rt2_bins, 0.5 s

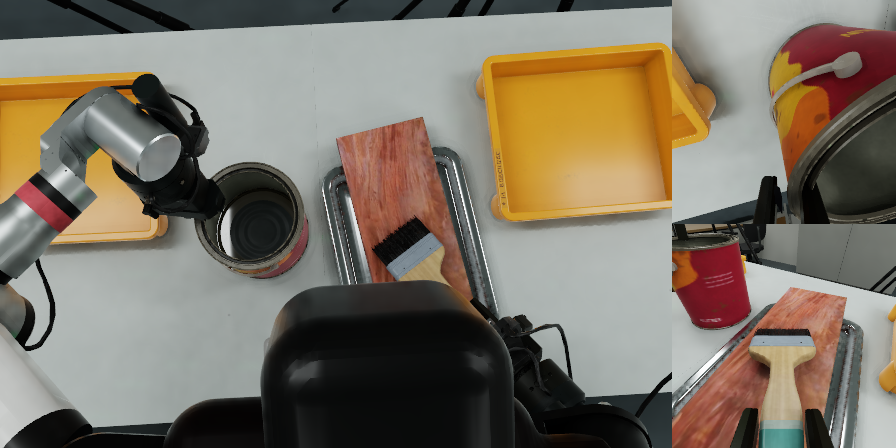R 159 -204 121, 79 54 -29, 56 -83 -1, 33. L 341 214 179, -3 -20 -98, -17 -96 20, 10. Camera 155 6 1147, 16 -1 -99, -5 -100 0

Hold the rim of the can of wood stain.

0 127 127 118 120 139 127 255 128 128 128 128 128 128 255
